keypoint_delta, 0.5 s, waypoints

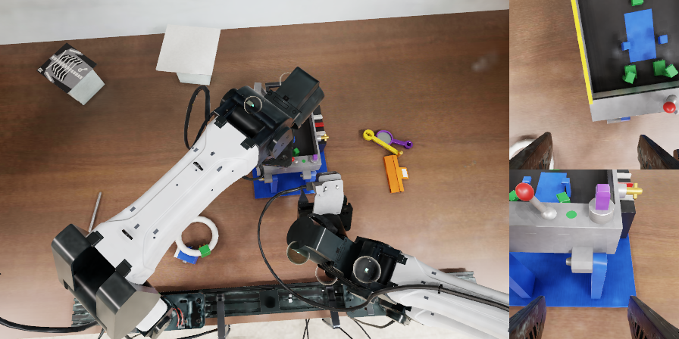R 120 673 170, -8 58 81, 100 0 10, 50. L 6 586 234, -2 96 27, 100 4 -9, 53. Camera 791, -1 95 31, 100 1 0

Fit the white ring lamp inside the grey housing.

R498498500497500501506500501 L348543422512505437512511478
